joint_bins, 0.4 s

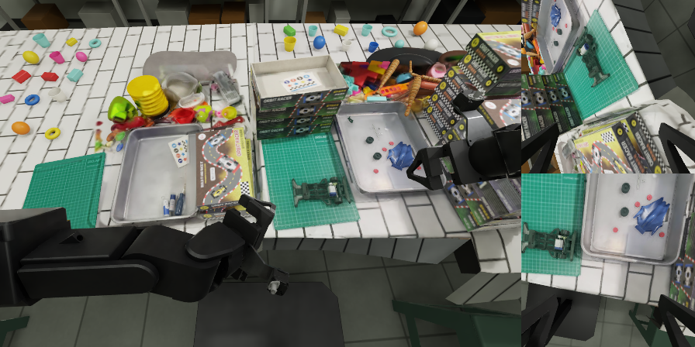R joints -51 72 78 -131 -78 -48 52, 437 -303 205, 34 7 -94, 18 -98 0, 99. L joints 32 -39 -87 128 -16 -23 -55, 347 26 134, 51 -51 -69, -61 36 -71, 99. Torso joints 12. Base. Camera 220 23 579, 49 0 -87, 0 -100 -1

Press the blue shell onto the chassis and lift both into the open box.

128 128 128 128 128 128 128 253 128 128 128 128 128 128 128 252 128 144 129 128
